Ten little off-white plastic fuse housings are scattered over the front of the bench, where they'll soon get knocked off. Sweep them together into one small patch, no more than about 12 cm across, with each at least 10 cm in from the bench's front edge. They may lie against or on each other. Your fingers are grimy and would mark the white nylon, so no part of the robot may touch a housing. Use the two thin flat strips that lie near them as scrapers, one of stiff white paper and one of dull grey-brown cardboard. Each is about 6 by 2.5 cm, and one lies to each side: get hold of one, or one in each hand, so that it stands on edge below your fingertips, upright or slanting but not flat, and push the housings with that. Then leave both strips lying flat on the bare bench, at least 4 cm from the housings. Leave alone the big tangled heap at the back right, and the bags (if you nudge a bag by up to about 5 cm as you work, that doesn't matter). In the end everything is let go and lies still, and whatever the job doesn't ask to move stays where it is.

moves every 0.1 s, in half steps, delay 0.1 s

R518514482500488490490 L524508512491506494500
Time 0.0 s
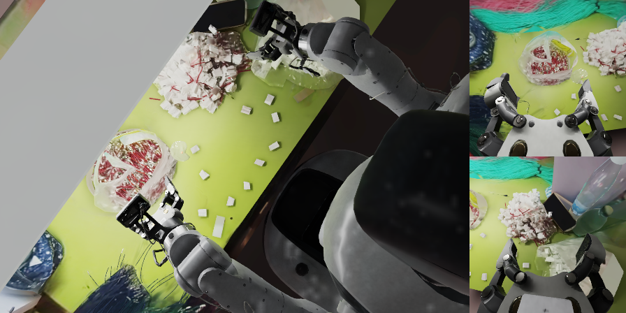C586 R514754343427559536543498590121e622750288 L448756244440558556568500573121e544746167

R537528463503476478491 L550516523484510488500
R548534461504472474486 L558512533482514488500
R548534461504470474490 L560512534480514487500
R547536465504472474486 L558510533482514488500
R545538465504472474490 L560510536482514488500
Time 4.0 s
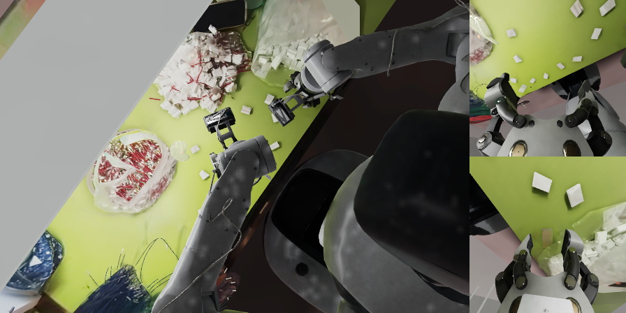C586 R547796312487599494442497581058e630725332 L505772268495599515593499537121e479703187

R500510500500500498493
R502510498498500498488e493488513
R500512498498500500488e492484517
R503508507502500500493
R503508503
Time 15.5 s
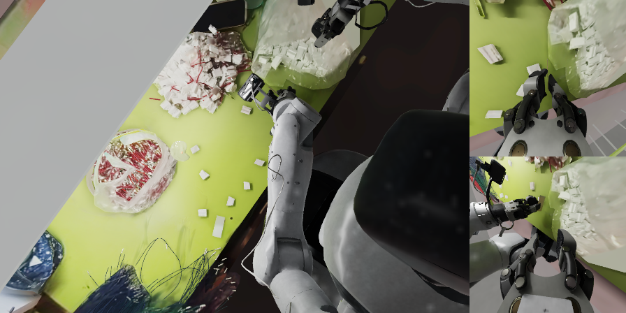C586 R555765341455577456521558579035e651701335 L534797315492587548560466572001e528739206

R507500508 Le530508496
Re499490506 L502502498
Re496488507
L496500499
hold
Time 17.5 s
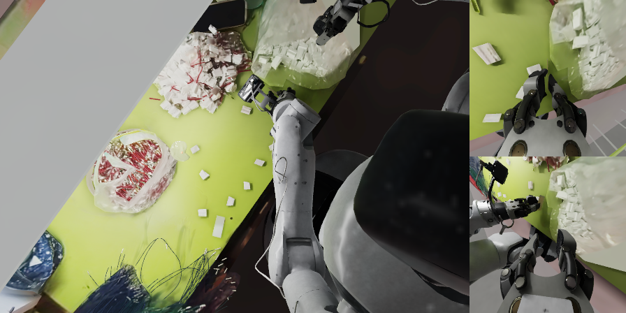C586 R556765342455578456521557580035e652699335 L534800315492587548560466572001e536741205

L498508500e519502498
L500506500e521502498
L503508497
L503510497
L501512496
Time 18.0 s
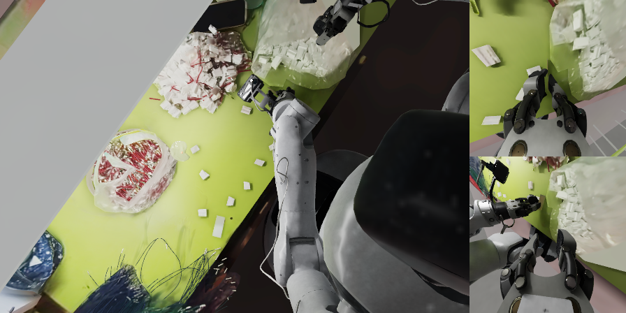C586 R556765342455578456521557580035e652699335 L533800315492587548560466572001e539741206

L500500500
L500500500500500500500
hold
hold
hold
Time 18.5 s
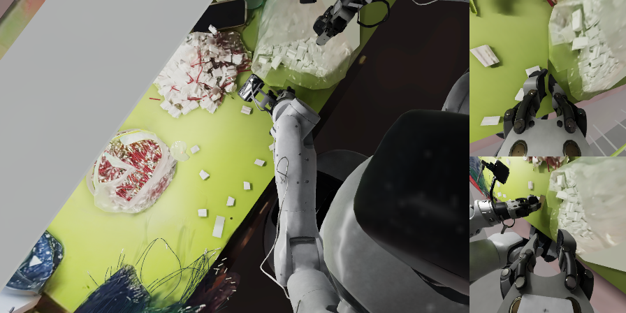C586 R556765342455578456521557580035e652699335 L534800315492587549560465572001e538741205

hold
L480500481
L464496461
L447498453
L442498456500502500500
L461500473
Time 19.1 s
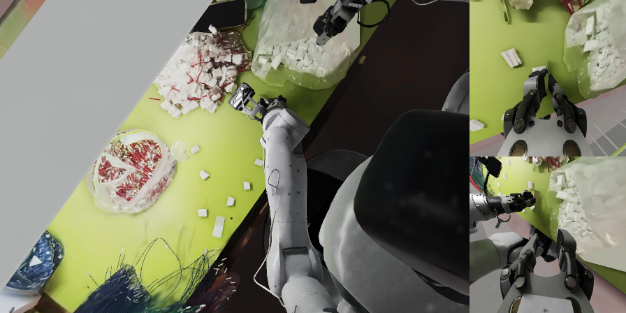C586 R556765342455578456521557580035e652699335 L526800308493587549561465571001e535743199

L459498474e504506482
L450496466e502506474
L459502470
L459502470
L453498465
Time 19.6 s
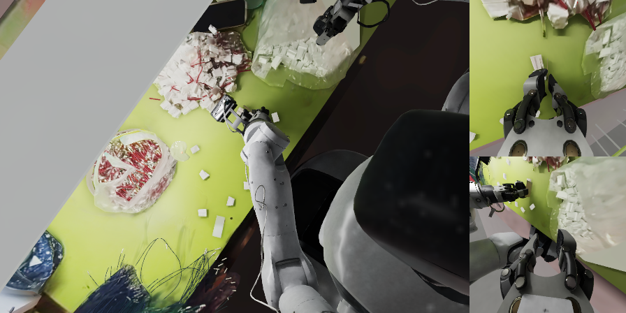C586 R556765342455578456521557580035e652699335 L516800301493587549561465571001e532744193

L457500472
L461498473
L453496465500502500500e489502475
L457500470e494502482
L462500469
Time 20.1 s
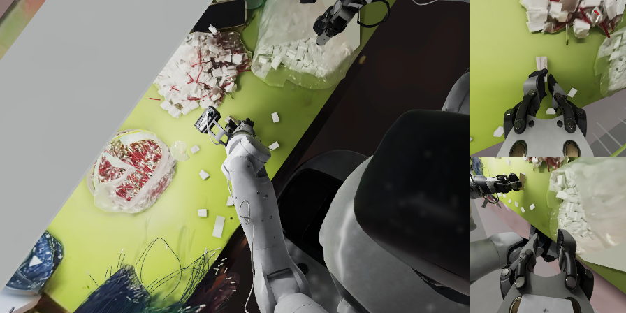C586 R556765342455578456521557580035e652699335 L505800293493587549562466571001e528745187

L456500459
L460500467
L467500466498500500500
L461498456
L463500463
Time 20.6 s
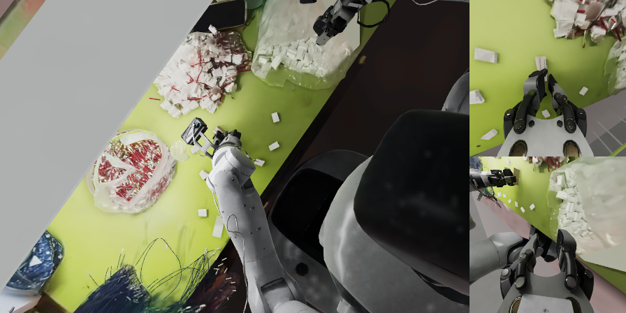C586 R556765342455578456521557580035e652699335 L496800285494587548562466570001e526744181

L479500475
L487500477500502500500
L490484488
L503466503
L532470523
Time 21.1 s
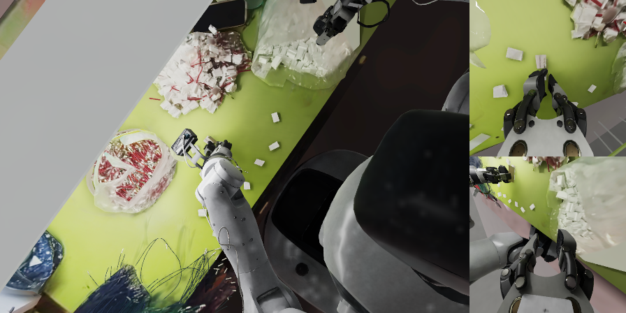C586 R556765342455578456521557580035e652699335 L492798279494588547562466571001e524744177

L557488531
L574496535
L547498521
L544498522502504500500
L554500526
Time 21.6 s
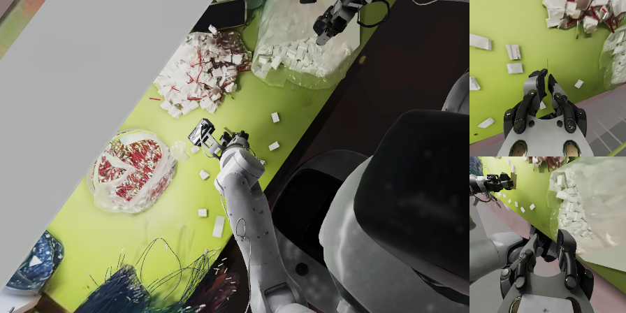C586 R556765342455578456521557580035e652699335 L503796285493588548562466571001e527745180

L575498533
L547498521
L547498521
L556498527
L575500533
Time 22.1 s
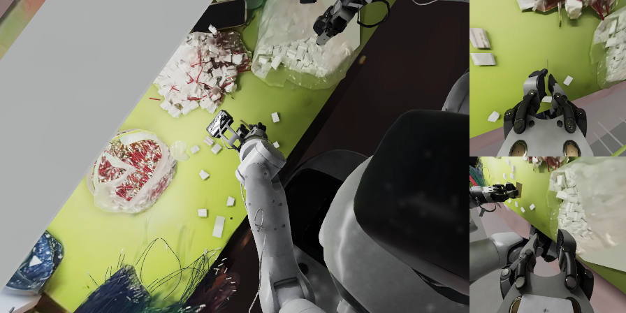C586 R556765342455578456521557580035e652699335 L516795291493587548563466570001e532746184

L545502520
L545502518500504500500e539502519
L554502524e552502526
L575502531
L547502519
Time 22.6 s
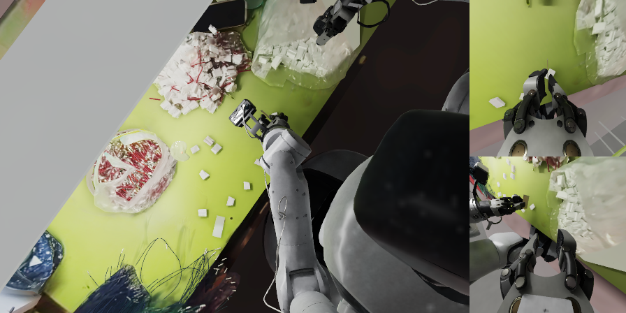C586 R556765342455578456521557580035e652699335 L530795297493587549564466569001e541746189

L539510517
Re497496503 L523510509e514498509
Re497496503 L516504503e497500503
L522510511
L517520508
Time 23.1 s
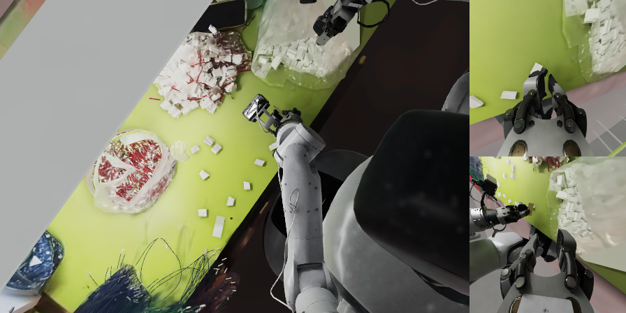C586 R556765342455578456521557580035e652699336 L537797301494587549564466569001e544746191

L511522498
L484514482498504500500
L464508467498506500500
L446500459500506502500
L440498456500506502500
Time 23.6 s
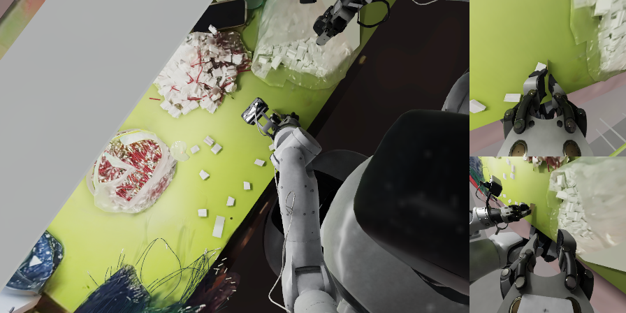C586 R556765342455578456521557580035e652699336 L535800297496588548566466567001e543746189

L457498472e493502478
L457498472500502500500e493502478
L455498461500506498500
L460500469
L459498470500502502500
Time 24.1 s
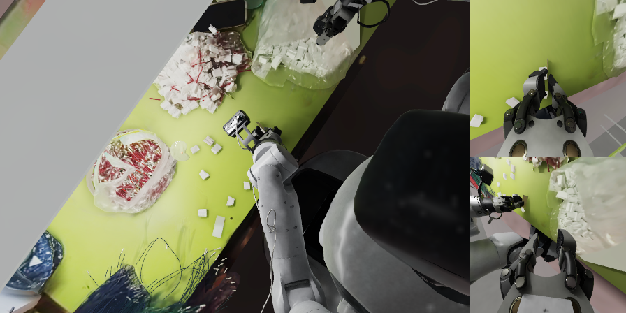C586 R556765342455578456521557580035e652698336 L524800288498588548570466563001e538747181

L451496462500506502500
L456500470
L457498472500504502500
L451496464500508500500
L453498471
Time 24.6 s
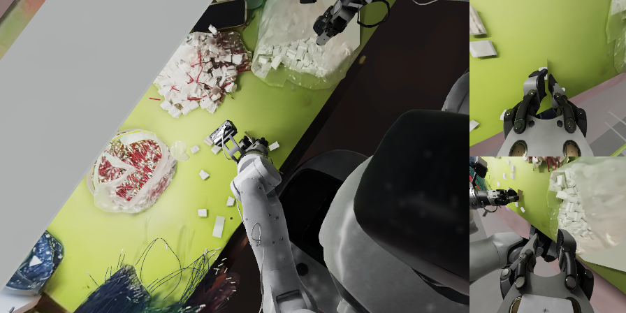C586 R556765342455578456521557580035e652698336 L514800280501588548573467560001e533746175

L457498474500502502500
L450496466500506500500e459488470
L453498471e462488475
L465496482499502504500
L474498486
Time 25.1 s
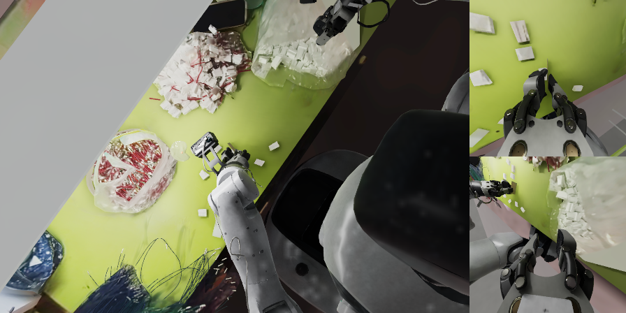C586 R556765342455578456521557580035e652698336 L504800273502588547575467558001e526744169

L483480492
L501466504
L534472512502508502500
L563488512500514502500e493496496
L570498507498514502500e491496496
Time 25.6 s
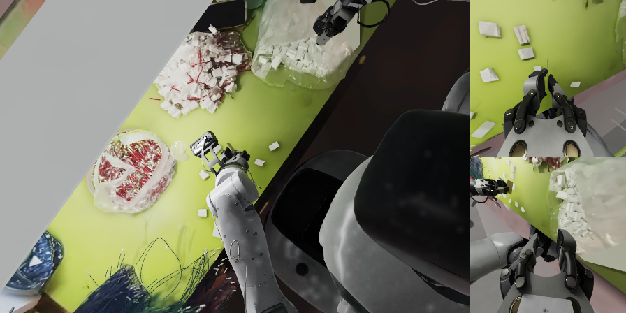C586 R556765342455578456521557580035e652698336 L506796272502588547577468555001e524743168

L564498508499514504500
L566498508499514504500
L566498508500514502500
L570498509498514502500
L572500508498514502500e496500509
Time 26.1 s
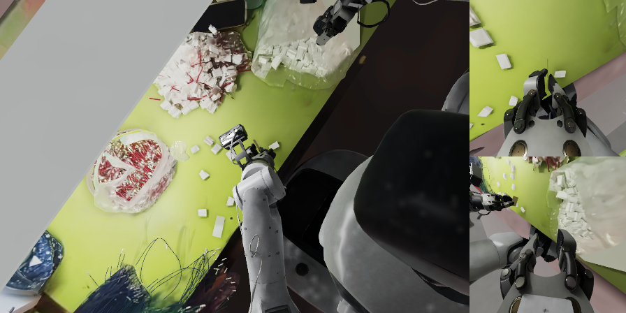C586 R556765342455578456521557580035e652698336 L522796274506589545584471546001e525744168

L570498509500514502500e492498508
L557506509499516504500
L556516508499518506500
L532520505499510504500
L506522499
